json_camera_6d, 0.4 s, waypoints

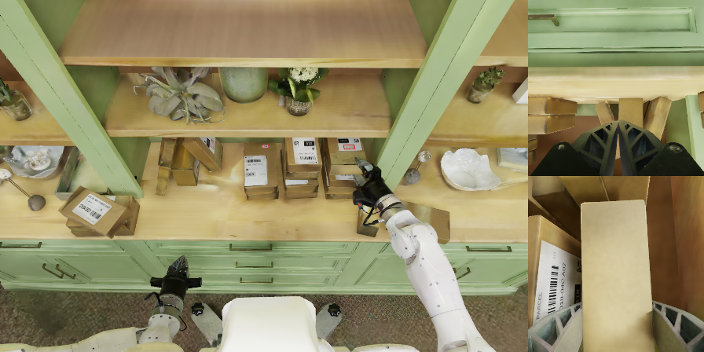R 306 -35 1079, -35 -70 62, -2 -66 -75, 48. L -256 258 1042, 2 -55 84, -100 -1 1, 0. Camera 1085, -1 -54 -84
{"right": {"position": [0.306, -0.035, 1.079], "rotation": [-0.935, 0.279, -0.219, -0.020, -0.658, -0.753], "gripper": 0.048}, "left": {"position": [-0.256, 0.258, 1.042], "rotation": [-0.004, 0.836, 0.549, -1.000, -0.012, 0.011], "gripper": 0.000}}

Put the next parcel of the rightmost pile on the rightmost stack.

{"right": {"position": [0.306, -0.034, 1.088], "rotation": [-0.935, 0.276, -0.222, -0.014, -0.656, -0.755], "gripper": 0.005}, "left": {"position": [-0.256, 0.258, 1.042], "rotation": [-0.004, 0.836, 0.549, -1.000, -0.012, 0.011], "gripper": 0.000}}
